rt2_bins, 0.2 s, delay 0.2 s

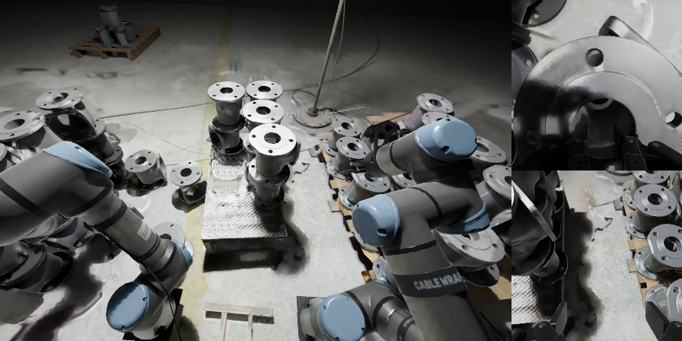R 369 -356 626, 48 2 -88, 2 -100 -2, 87. L 365 690 188, 0 0 -100, 30 -95 0, 31. Camera -52 -43 1112, 64 1 -77, 5 -100 3

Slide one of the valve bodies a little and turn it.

0 128 128 128 128 128 128 0 122 124 128 128 128 165 159
